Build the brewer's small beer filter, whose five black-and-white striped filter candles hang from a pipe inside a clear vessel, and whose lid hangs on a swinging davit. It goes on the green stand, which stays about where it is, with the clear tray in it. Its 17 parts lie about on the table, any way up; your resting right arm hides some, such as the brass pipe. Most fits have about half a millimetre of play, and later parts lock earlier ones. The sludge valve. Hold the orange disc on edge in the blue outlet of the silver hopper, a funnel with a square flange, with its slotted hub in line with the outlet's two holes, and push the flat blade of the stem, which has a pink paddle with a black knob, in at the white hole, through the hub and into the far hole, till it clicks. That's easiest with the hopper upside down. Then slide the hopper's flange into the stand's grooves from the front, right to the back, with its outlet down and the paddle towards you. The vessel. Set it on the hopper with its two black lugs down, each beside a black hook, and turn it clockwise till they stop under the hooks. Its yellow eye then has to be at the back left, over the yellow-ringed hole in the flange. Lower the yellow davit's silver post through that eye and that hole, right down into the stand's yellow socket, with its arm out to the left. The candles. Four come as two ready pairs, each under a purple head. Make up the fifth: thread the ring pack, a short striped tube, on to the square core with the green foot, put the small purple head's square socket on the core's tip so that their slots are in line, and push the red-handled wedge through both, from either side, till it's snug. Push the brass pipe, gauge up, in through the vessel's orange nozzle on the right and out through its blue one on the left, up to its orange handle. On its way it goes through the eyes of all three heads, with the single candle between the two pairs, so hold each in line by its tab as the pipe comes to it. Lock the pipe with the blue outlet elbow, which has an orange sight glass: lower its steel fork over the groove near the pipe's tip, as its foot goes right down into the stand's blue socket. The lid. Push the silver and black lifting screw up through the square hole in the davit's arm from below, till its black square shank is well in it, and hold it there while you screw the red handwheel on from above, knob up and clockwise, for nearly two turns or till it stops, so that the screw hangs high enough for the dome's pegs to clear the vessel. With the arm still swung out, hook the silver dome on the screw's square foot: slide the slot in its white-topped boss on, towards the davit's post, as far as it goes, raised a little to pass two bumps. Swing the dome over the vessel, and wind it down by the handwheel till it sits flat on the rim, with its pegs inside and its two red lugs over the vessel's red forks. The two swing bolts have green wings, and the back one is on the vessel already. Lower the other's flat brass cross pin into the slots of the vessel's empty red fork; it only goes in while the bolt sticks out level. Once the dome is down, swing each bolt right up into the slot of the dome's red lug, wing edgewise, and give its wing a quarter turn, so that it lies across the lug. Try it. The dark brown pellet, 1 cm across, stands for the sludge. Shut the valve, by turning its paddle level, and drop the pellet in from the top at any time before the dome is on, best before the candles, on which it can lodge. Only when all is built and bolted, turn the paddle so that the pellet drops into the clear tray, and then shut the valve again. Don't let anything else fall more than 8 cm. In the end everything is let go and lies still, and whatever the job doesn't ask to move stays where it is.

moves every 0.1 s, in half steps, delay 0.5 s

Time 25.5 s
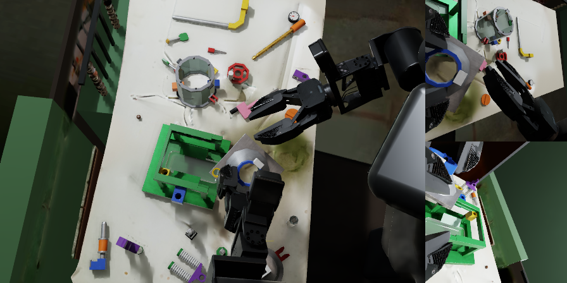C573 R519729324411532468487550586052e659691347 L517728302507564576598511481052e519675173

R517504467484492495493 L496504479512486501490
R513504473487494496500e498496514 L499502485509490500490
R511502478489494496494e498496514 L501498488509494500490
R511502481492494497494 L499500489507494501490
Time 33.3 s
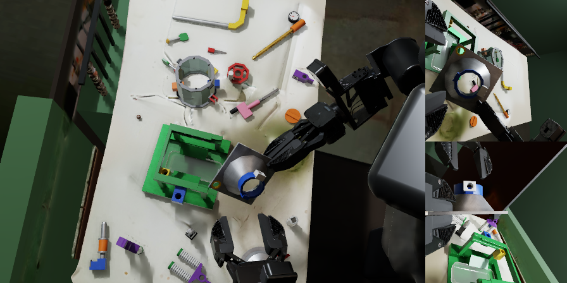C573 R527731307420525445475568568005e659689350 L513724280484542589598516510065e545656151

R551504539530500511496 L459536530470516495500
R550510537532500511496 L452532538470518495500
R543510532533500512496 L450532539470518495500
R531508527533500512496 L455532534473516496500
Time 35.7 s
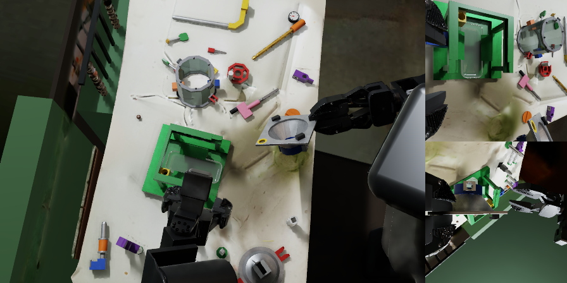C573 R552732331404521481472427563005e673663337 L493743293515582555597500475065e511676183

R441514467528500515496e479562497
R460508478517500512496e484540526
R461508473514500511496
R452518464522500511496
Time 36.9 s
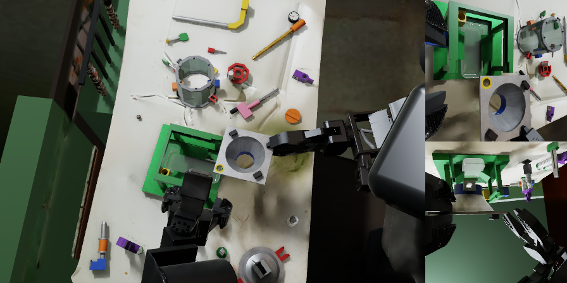C573 R528741318401503487495401509005e662689334 L493743293515582555597500475065e511676183

R498518496503500501496
R498512496e488510524
R498512496e488510529
R499510494
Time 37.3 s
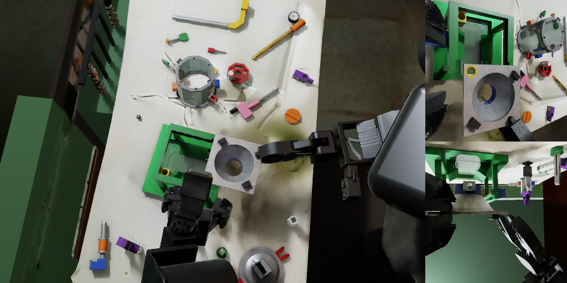C573 R523743315401501487499400502005e658695335 L493743293515582555597500475065e511676183

R500512496
R499512498501500502496
R499506498
Re495504512
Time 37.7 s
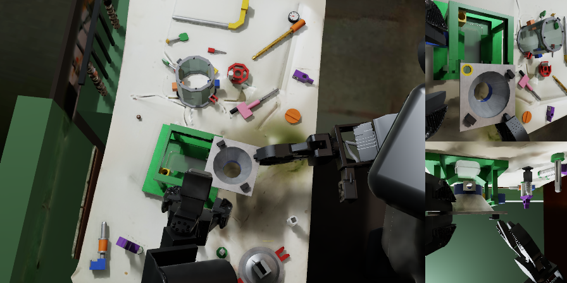C573 R522746314401501487499400501005e656698337 L493743293515582555597500475065e511676183

Re496502513
hold
hold
hold
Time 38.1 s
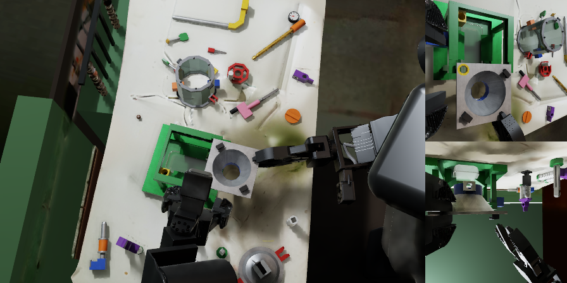C573 R521749314401500486499400500005e654699339 L493743293515582555597500475065e511676183

hold
hold
hold
hold
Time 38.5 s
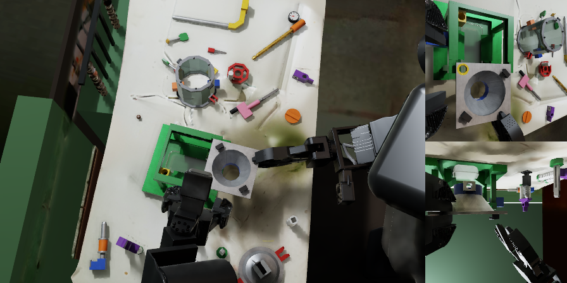C573 R521749314401500487500400500005e654700340 L493743293515582555597500475065e511676183

R501502502
R501506502
R501506502
hold
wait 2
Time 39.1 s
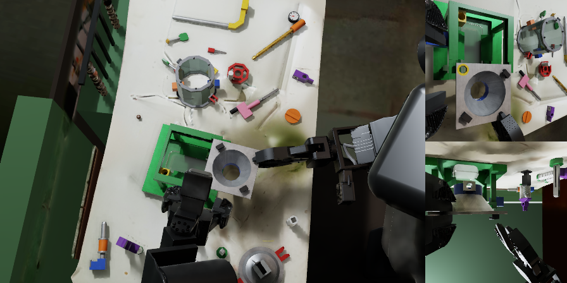C573 R521749314401500486500400500005e654700340 L493743293515582555597500475065e511676183

R500502500
R500504500
R500506500
R499506498
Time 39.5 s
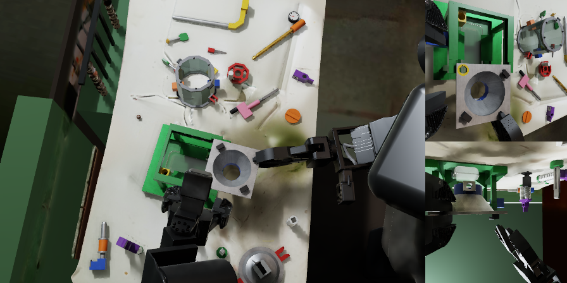C573 R522750314401500486500400500005e653700340 L493743293515582555597500475065e511676183

R499506498
R499506498e493506513
R501508497e492506515
R501508497
R501506497
hold
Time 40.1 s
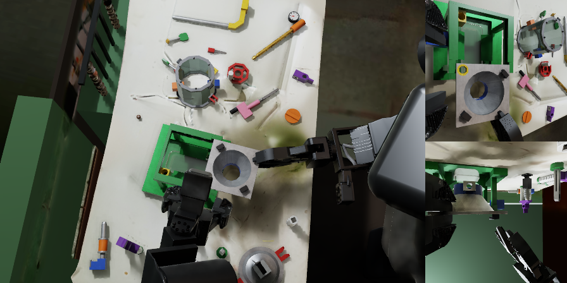C573 R522751314401500487500400500005e653700340 L493743293515582555597500475065e511676183

hold
hold
R498500501
R496502502501500502496
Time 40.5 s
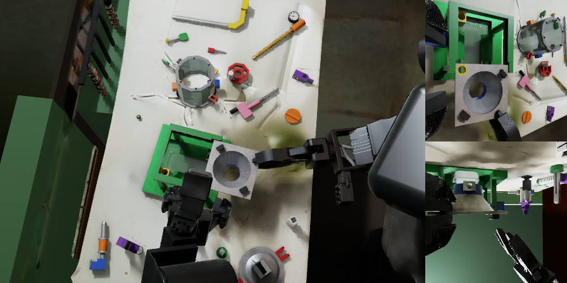C573 R522752314401500487500400500005e652701342 L493743293515582555597500475065e511676183

R493502504
R490500503
R490500503
R490500503
R490500503
R488500504e490506512
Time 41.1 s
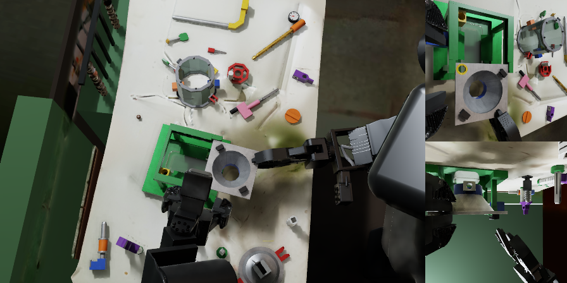C573 R521752314401499487501400500005e651702342 L493743293515582555597500475065e511676183

R487500505e489508514
R486500503
R488500504
R487500505
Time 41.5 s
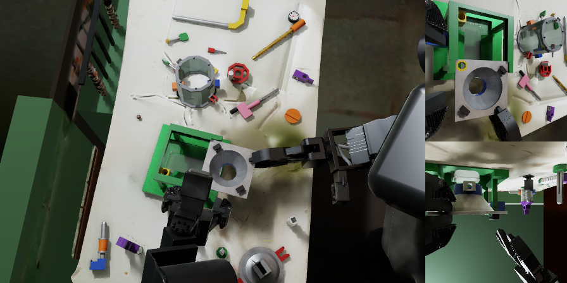C573 R519752314401499487501400500005e650703342 L493743293515582555597500475065e511676183

R487500505
R487500505
R487500505
R485500505
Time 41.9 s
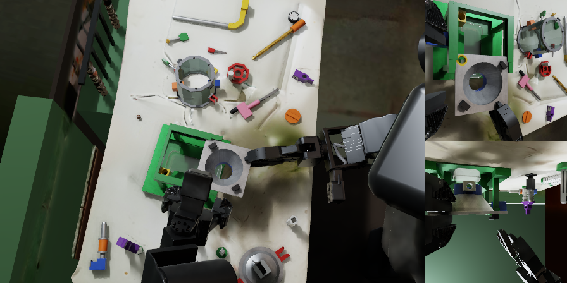C573 R517752315401499487501400500005e648704344 L493743293515582555597500475065e511676183

R487500505
R487500505
R485500505
R487500505
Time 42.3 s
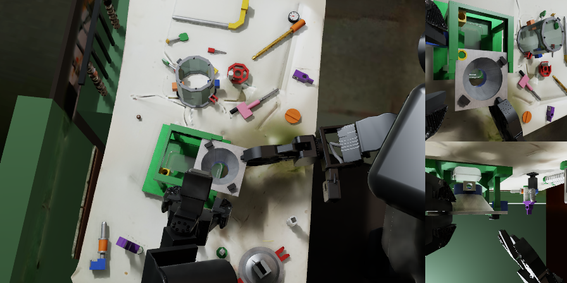C573 R515752316401499486501400500005e647705344 L493743293515582555597500475065e511676183

R487500505
R485500505e488506511
R487500505e488506511
R487500505
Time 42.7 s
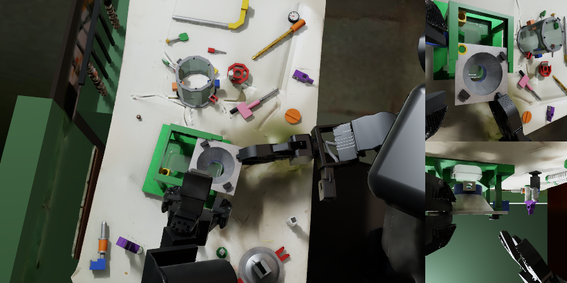C573 R512752316401499486501400500005e646706344 L493743293515582555597500475065e511676183

R487500505
R487500505
R487500505
R485500505
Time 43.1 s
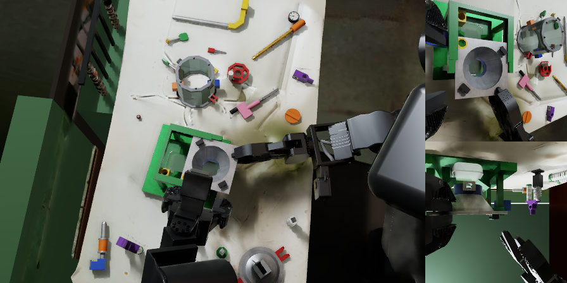C573 R509752317401499487501400500005e643708345 L493743293515582555597500475065e511676183

R487500505
R487500505
R485500505
R485500505
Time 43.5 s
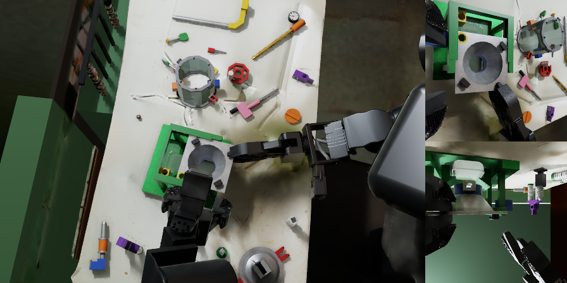C573 R507752318401499486501400500005e642709346 L493743293515582555597500475065e511676183

R485500505
R485500505
R487500505
R487500505
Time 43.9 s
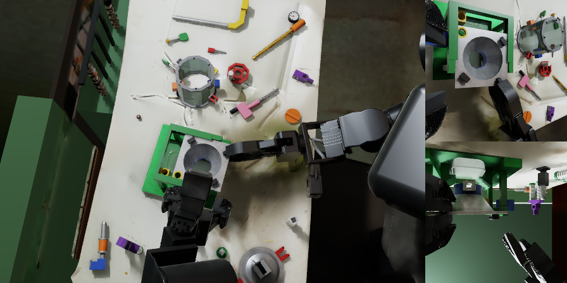C573 R505752318401499486501400500005e640710346 L493743293515582555597500475065e511676183

R500500500
R500500500
hold
hold
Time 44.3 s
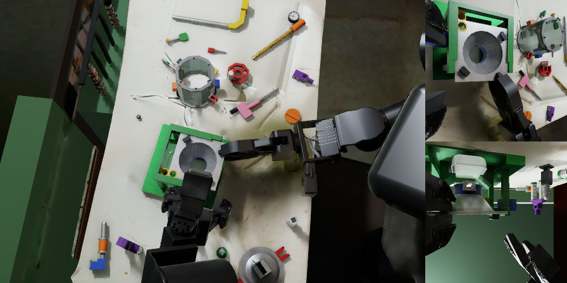C573 R502752319401499486501400500005e638711347 L493743293515582555597500475065e511676183

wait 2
R498502501
R493502504
R487502505499500498496
R488500504
R490500503
R488502504
R488502504
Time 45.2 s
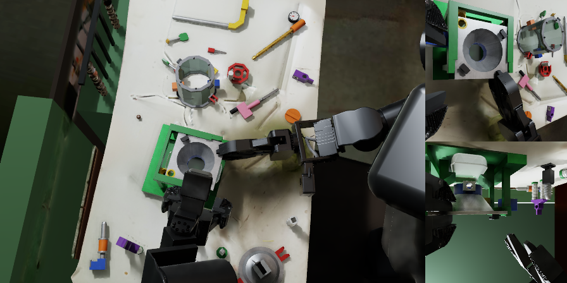C573 R501752319401499487501400500005e637712346 L493743293515582555597500475065e511676183

R491502505
R493502504e491502513
R493502504e491502513
R495502503
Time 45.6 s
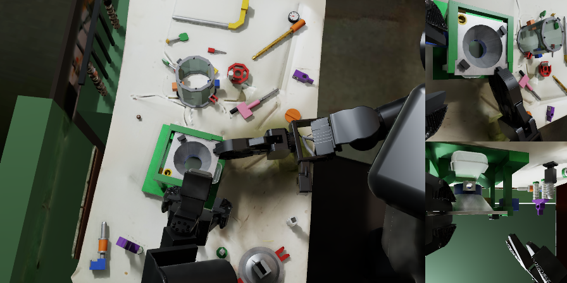C573 R499752320401499487501400500005e636712347 L493743293515582555597500475065e511676183

hold
R500500500
hold
hold
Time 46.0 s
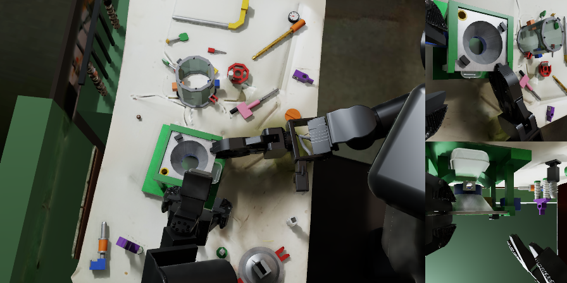C573 R497752320401499487501400501005e635713347 L493743293515582555597500475065e511676183

hold
R500500500500500500514
R500500500500500500510
R500500500500500500508
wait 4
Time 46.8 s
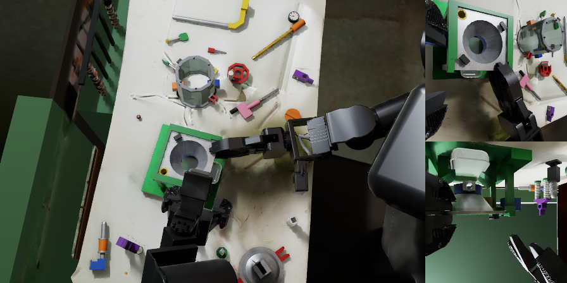C573 R497752320401499487501400500006e634713348 L493743293515582555597500475065e511676183

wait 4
R513500503
R527500504
R546504506
R554504509
R551506517495502485500
R547506526489502474500
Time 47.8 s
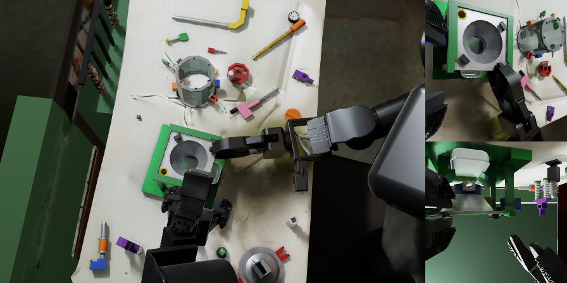C573 R497752320401499486501400500014e635712348 L493743293515582555597500475065e511676183

R538498526487502471505
R531500525485502467505
R526496525485504467507
R524496526486504469505
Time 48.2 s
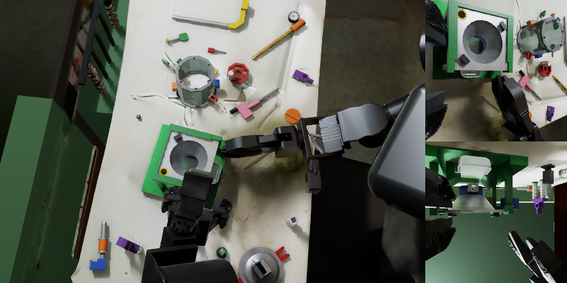C573 R504752321401499486501400500014e639709350 L493743293515582555597500475065e511676183

R526496525486502469506
R525496528485502467500
R525496528485504467506
R524494526488504468500
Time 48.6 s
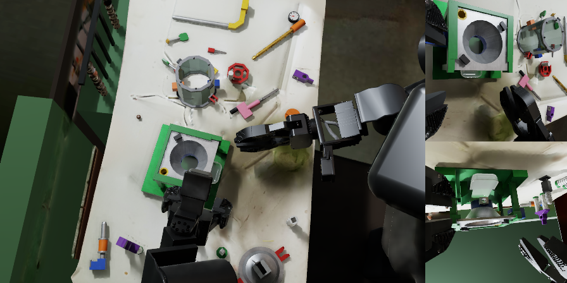C573 R513754326403523487476404512018e648700356 L493743293515582555597500475065e511676183

R524496526488502468506
R523494528486502469500
R523496531486502469505
R522496529488504468500
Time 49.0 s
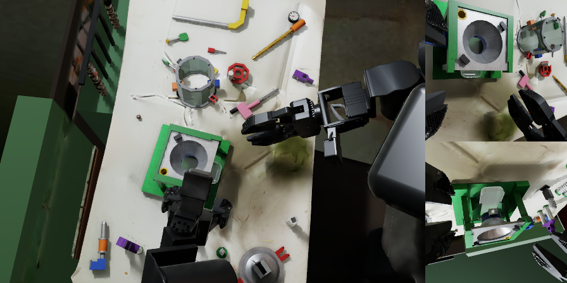C573 R518754331412544485453415524024e652693361 L493743293515582555597500475065e511676183

R520496530489506470507
R515494529487506471505
R507498532489510470508
R499500534490514471506
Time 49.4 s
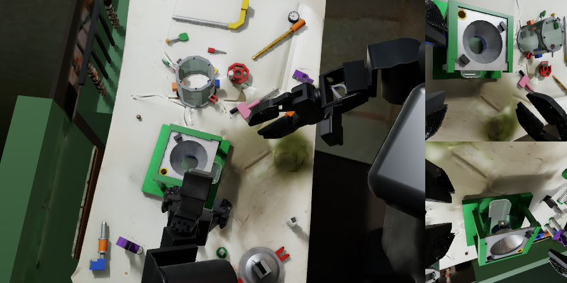C573 R524754335425563480434433533030e652690365 L493743293515582555597500475065e511676183

R492502529491518473508
R489508528494520474506
R482510522494522476508
R478514523495526478506
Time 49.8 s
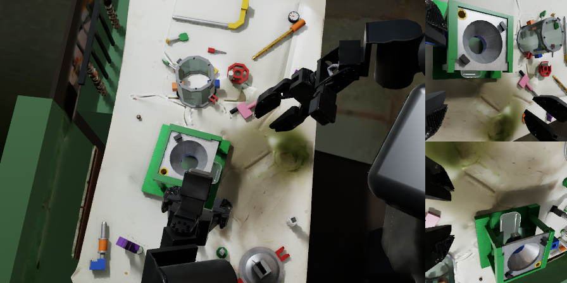C573 R529755339440576475422452541035e650690368 L493743293515582555597500475065e511676183

R475516522495528478509
R476518519498526479507
R481510512500514487505
R486508507499512489507
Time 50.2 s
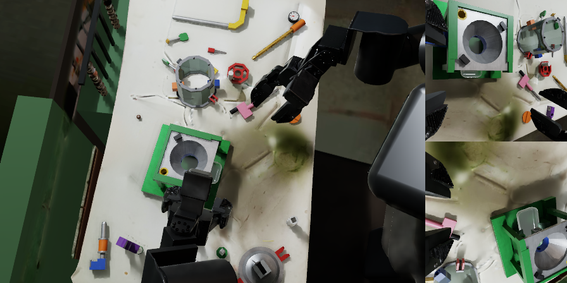C573 R529757346457587477421475556044e637699371 L493743293515582555597500475065e511676183

R488512515498516487506
R485512514499514489500
R488508513500512491500e463514494
R491508509500510491500e466512490
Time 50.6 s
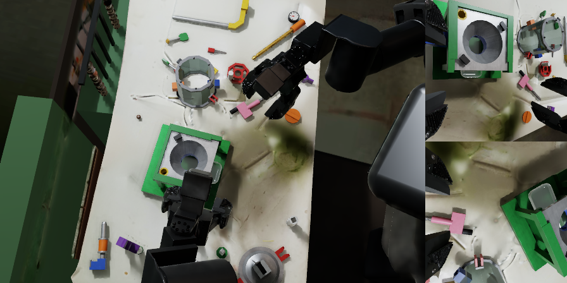C573 R525760351467593482430488570053e621706375 L493743293515582555597500475065e511676183

R494512505499512489500
R491510509499512489500
R491508509500510491500
R495504507500506496500
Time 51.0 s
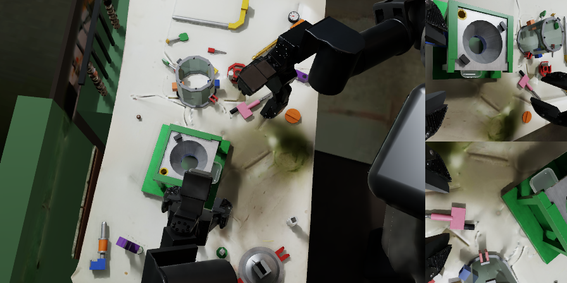C573 R522762353472595484436494577059e611707377 L493743293515582555597500475065e511676183

R501506497
hold
hold
hold
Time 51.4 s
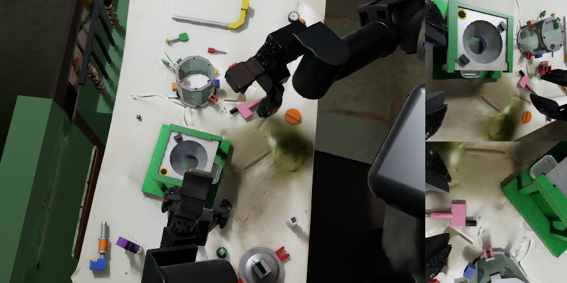C573 R521763355478596486443499582059e604708377 L493743293515582555597500475065e511676183

hold
R497522499
R495538496
R500542496
R499534498
R501520502
R500516500
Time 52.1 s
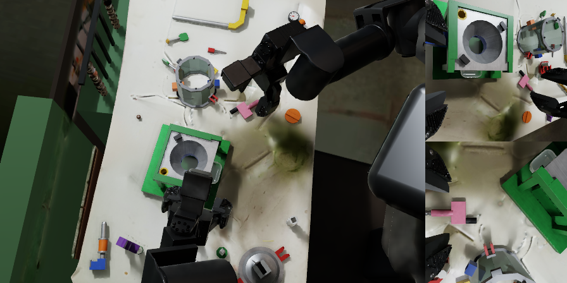C573 R520764355479597486444500583059e603710375 L493743293515582555597500475065e511676183

R498516501e508516471
R499518498e509516469
R502518499
R500516500
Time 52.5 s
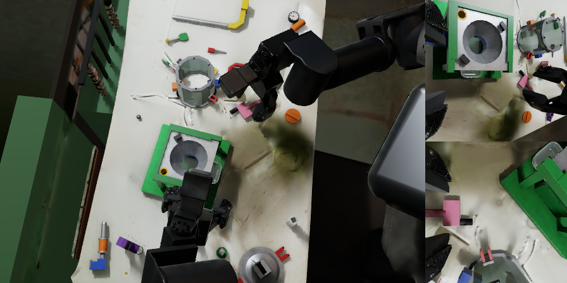C573 R519771354479597485444500583059e604713370 L493743293515582555597500475065e511676183

R500516500
R502512499
R501506502
Re503506487
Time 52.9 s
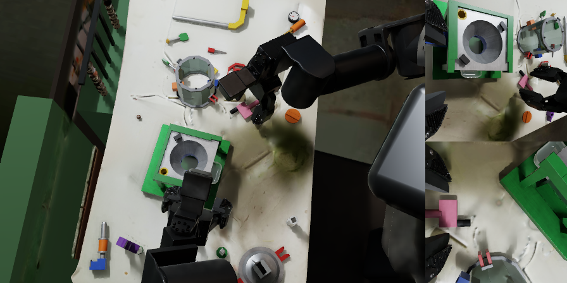C573 R518774353479597485444500583059e605715365 L493743293515582555597500475065e511676183

Re504506489
R503504501
hold
hold
